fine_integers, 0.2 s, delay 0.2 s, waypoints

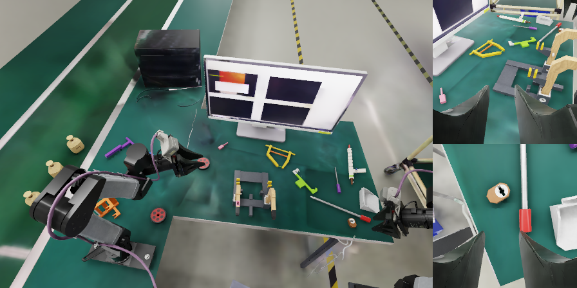R 232 -400 59, 19 69 -70, 94 -32 -6, 39. L 293 213 193, 41 -91 7, -91 -41 -1, 29. Camera -141 80 869, 60 11 -79, 18 -98 0
23157,-39983,5903,-20635,-14380,-8110,3947,29302,21281,19350,14418,-9478,15625,2876

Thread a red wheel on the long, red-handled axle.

25516,-41213,5426,-20634,-15252,-8071,3936,29244,21208,19296,14454,-9434,15633,2856
